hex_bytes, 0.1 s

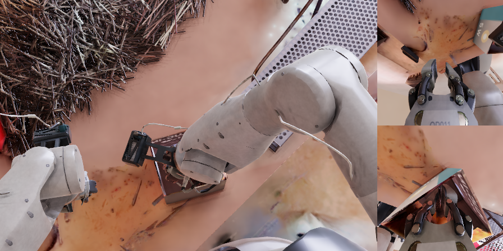R -43 1327 259, -33 94 11, 31 0 95, 3. L -216 1186 167, 0 100 0, 98 0 21, 19. Camera 1383, 0 97 25, 100 0 0

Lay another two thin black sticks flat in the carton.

7F37F287A80A846826FFF800800800800800800D69
